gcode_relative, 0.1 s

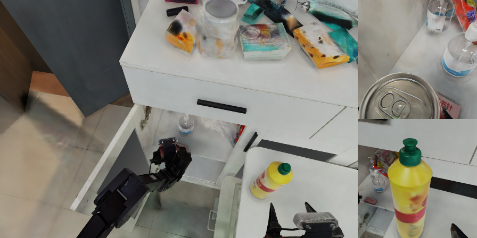R 291 -256 197, 93 18 -32, 19 -98 0, 84. L 541 110 -143, 80 31 -51, 35 -94 -2, 66. Camera 153 -10 788, 50 9 -86, 17 -99 0

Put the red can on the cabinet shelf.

T1 G91 G1 X0.5 Y1.7 Z0.0 A0.0 B-0.2 C-0.2 S84.4
T2 G91 G1 X1.7 Y0.5 Z-1.5 A0.0 B0.0 C0.4 S50.1
